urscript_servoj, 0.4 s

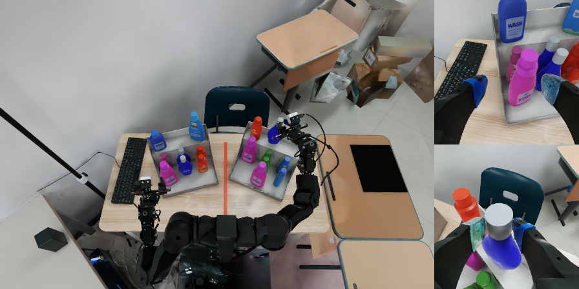R joints 61 44 -28 56 58 29 -39, 511 -247 384, 85 39 -35, 42 -91 1, 28. L joints 44 -30 -46 128 -50 -3 30, 256 329 302, 93 13 -35, 14 -99 -1, 60. Camera -180 11 1345, 51 3 -86, 3 -100 -2
servoj([1.0573, 0.7740, -0.4950, 0.9842, 1.0142, 0.5056, -0.6872]) # right
rq_move(176) # right
servoj([0.7700, -0.5316, -0.8030, 2.2297, -0.8770, -0.0584, 0.5278]) # left
rq_move(88) # left

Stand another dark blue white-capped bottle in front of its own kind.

servoj([0.9427, 0.8432, -0.4604, 1.2167, 1.0922, 0.4053, -0.7348]) # right
rq_move(255) # right
